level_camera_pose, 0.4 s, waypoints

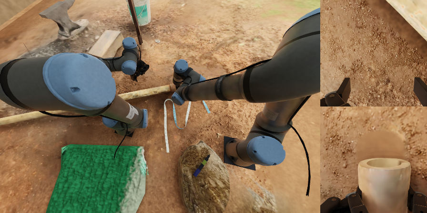R 50 732 525, -4 97 24, 18 24 -95, 55. L -244 645 583, -10 99 8, -60 1 -80, 87. Camera 767, -11 90 43, 99 12 0
R512683381496597524518524405055 L439661396490599508440501420087

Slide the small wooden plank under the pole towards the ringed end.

R512678382502600499520498402015
